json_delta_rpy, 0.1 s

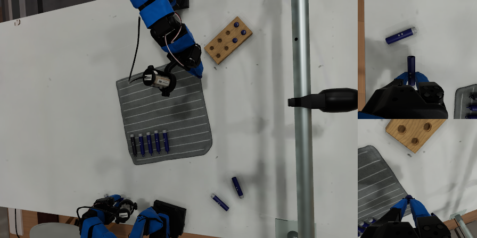R -114 -96 94, -23 46 -86, -95 6 29, 5. L 156 272 44, 6 -1 -100, 18 -98 2, 11. Camera -263 -25 665, 34 7 -94, -94 -1 -34

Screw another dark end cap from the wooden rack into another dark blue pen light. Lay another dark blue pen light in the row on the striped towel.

{"right": {"position": {"x": 3.9, "y": 3.1, "z": 1.8}, "rotation": {"roll": 1.5, "pitch": -0.3, "yaw": 0.2}, "grip": 0.00}, "left": {"position": {"x": 0.3, "y": -10.2, "z": 1.0}, "rotation": {"roll": -0.1, "pitch": -0.6, "yaw": -4.2}, "grip": 0.00}}
